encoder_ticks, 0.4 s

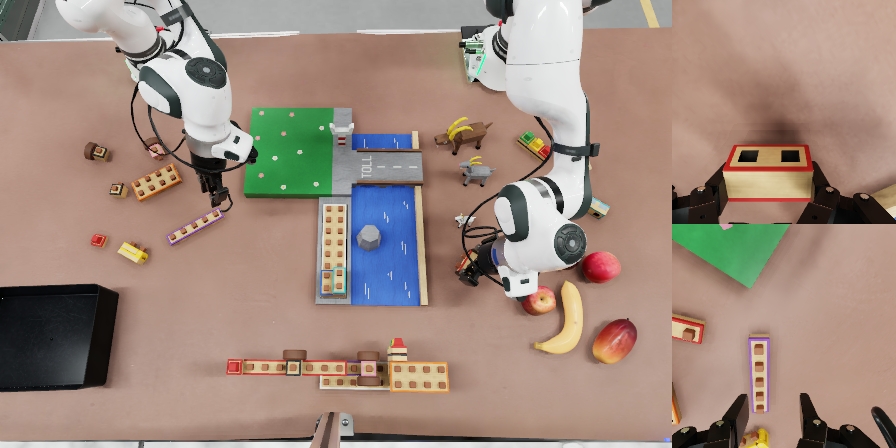R joints 68 4 -34 -135 -30 140 -67, 465 -284 153, 26 -23 -94, 81 58 9, 46. L joints -41 42 33 -99 -44 123 -39, 609 354 30, -14 -21 -97, 81 -58 1, 64. Camera 855 34 1047, -33 -1 -94, 0 100 -2
2819,2097,1658,510,1711,3644,1289,46,1585,2531,2418,918,1553,3450,1601,64

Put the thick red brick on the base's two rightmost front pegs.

2864,2025,1701,470,1553,3622,1463,46,1565,2481,2431,889,1573,3429,1592,24
